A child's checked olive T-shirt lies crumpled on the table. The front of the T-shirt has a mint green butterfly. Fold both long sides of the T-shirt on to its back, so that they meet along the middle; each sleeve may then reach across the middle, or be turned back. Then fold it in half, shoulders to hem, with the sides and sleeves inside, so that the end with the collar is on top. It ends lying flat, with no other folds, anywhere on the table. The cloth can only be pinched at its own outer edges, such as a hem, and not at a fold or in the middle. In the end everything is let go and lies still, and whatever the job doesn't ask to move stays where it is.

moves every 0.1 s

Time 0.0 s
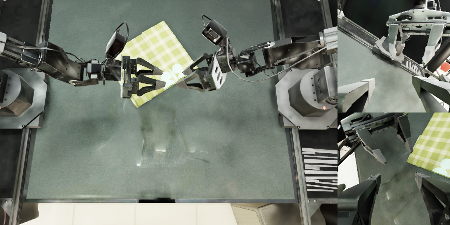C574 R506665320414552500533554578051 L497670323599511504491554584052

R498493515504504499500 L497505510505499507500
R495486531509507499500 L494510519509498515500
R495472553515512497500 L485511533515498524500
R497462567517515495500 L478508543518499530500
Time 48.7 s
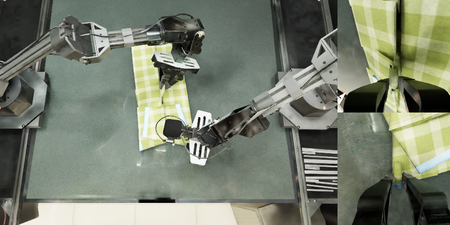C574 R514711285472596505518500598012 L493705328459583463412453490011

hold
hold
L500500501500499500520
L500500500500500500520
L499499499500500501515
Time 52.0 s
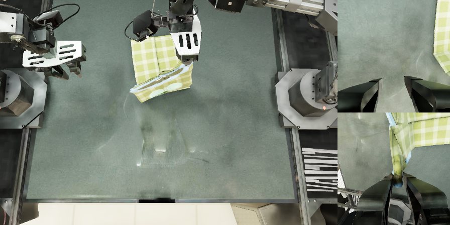C574 R509655330502597478493522597012 L433675326517598503402518489030

R492510564484496499490
R492519562482497499490
R493524560482497500490
R494532556481497500490
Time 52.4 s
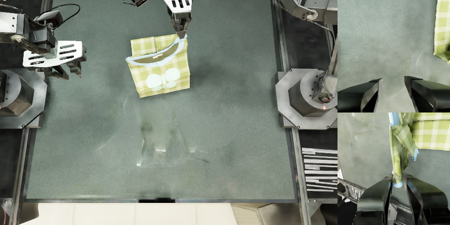C574 R507661349504592461489539591012 L433675326517598503402517489030

R495535553480497501490
R495542548480497501490
R496545543480497502490
R496549536482497503490
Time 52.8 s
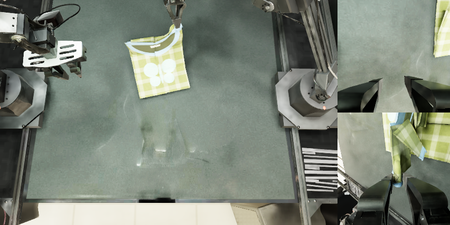C574 R505679368506579440485561578012 L433675326517598503402517489030

R497551532483497505490
R498551525486497506490
R498548519489498506490
R499537513492498506490
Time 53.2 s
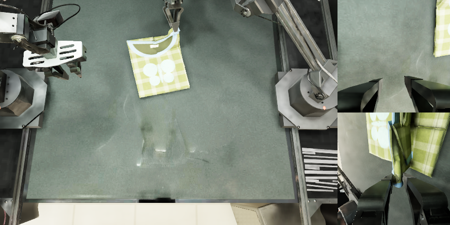C574 R504698376505570428481571568012 L433675326517598503402517489030

R499528508494499505490
R500514504496499504490
R500503502497499503490
R499497501
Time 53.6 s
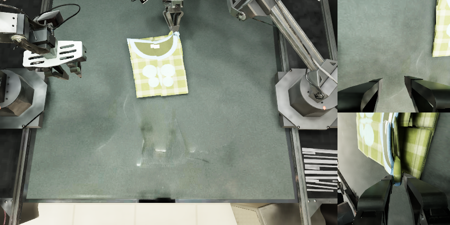C574 R504704378503567426479573565012 L433675326517598503402517489030

R500495500
R500495501
R501495501
R500495501
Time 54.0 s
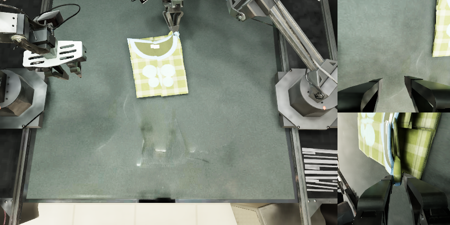C574 R504704378503566425478573564012 L433675326517598503402517489030

R500496501
R500497501
R500498501
R500498501
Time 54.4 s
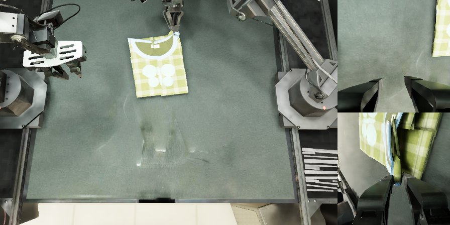C574 R504704378503566425477574564012 L433675326517598503402517489030

hold
hold
hold
hold
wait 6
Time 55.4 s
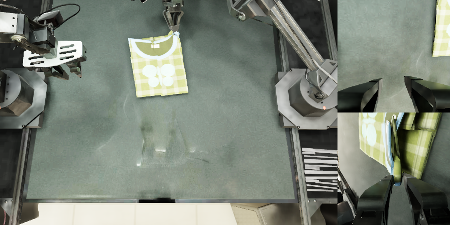C574 R504704378503566425477573564012 L433675326517598503402517489030

R500498500501500500524
R500499500500500500524
R500499500500500500519
hold
